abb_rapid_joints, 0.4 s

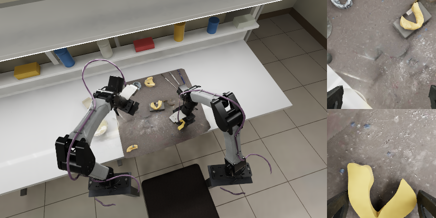R joints 27 122 82 -56 -23 -100, 293 -89 20, -27 31 -91, 81 58 -4, 72. L joints -17 89 75 -51 7 16, 347 185 177, 36 -23 -91, -56 -83 -1, 89. Camera -122 27 980, 47 -2 -88, -8 -100 -2
T_ROB_R: MoveAbsJ [26.7,122.0,81.6,-55.8,-23.5,-100.1], vmax, fine, tool0;
T_ROB_R: g_MoveTo 71.7;
T_ROB_L: MoveAbsJ [-16.8,89.2,74.8,-51.3,6.8,16.1], vmax, fine, tool0;
T_ROB_L: g_MoveTo 89.1;

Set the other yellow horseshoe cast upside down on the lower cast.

T_ROB_R: g_MoveTo 57.3;
T_ROB_L: MoveAbsJ [-16.8,89.2,74.8,-50.7,7.0,16.1], vmax, fine, tool0;
T_ROB_L: g_MoveTo 89.6;
